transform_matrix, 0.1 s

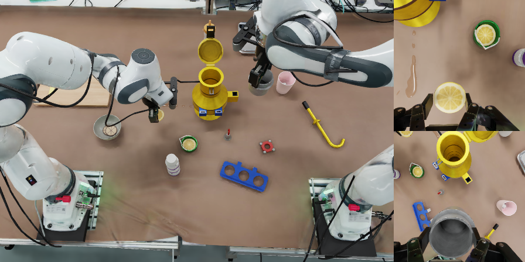R 300 -171 364, 0 -1 -100, 83 -56 1, 70. L 300 205 104, -2 0 -100, -100 -4 2, 56. Camera -285 17 1158, 44 2 -90, 3 -100 -1
right matrix: 0.555 0.832 0.000 0.300 0.832 -0.555 -0.015 -0.171 -0.012 0.008 -1.000 0.364; gripper: 0.070
left matrix: 0.038 -0.999 -0.017 0.300 -0.999 -0.038 -0.001 0.205 0.001 0.017 -1.000 0.104; gripper: 0.056

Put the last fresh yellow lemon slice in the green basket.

right matrix: 0.555 0.832 0.000 0.300 0.831 -0.555 -0.015 -0.171 -0.012 0.008 -1.000 0.364; gripper: 0.030
left matrix: -0.005 -1.000 0.001 0.280 -1.000 0.005 0.008 0.176 -0.008 -0.001 -1.000 0.113; gripper: 0.045
